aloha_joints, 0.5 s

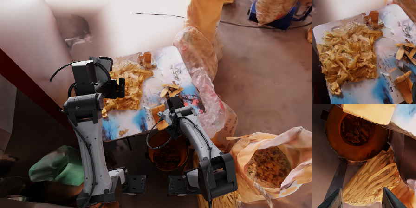R joints 18 77 54 -61 0 -28, 226 -87 102, 11 4 -99, 71 -70 5, 40. L joints 10 73 104 -71 12 10, 307 178 399, 77 -7 -63, -10 -100 -1, 98. Camera -101 0 974, 48 1 -88, 1 -100 0
[0.179, 1.271, 1.807, -1.235, 0.207, 0.179, 1.00, 0.309, 1.339, 0.950, -1.064, -0.003, -0.480, 0.41]

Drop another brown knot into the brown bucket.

[0.179, 1.271, 1.807, -1.235, 0.207, 0.179, 1.00, 0.184, 1.653, 1.290, -1.136, -0.003, -0.522, 0.37]
